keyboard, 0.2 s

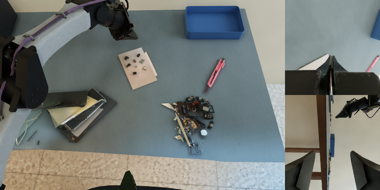R -52 660 86, -37 0 93, -2 -100 -1, 68. L -40 624 552, 43 77 47, 83 -55 13, 0. Camera 674, -2 89 46, 100 2 0

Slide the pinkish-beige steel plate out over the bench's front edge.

R> s1 x1 L> d1 f12 w2
